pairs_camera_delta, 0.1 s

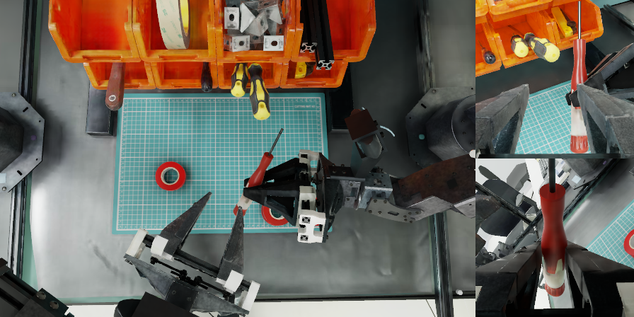R 25 41 460, -99 -7 12, 14 -54 83, 17. L -22 66 405, 39 -84 38, 91 41 -3, 38. Camera 678, 2 -16 -99

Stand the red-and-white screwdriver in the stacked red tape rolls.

R: position x=+26 y=+22 z=+40 rotation rx=+18.0 ry=+7.5 rz=-3.3 grip=-17 | L: position x=+1 y=-2 z=+2 rotation rx=+0.0 ry=-0.2 rz=-0.6 grip=+1
